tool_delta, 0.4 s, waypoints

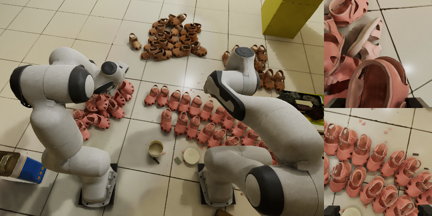R 305 787 505, 1 100 -1, 100 -1 3, 78. L -243 953 693, -4 92 39, 48 -32 82, 56. Camera 1109, 1 88 48, 100 -1 0

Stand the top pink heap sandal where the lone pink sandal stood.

L414450467519494548497
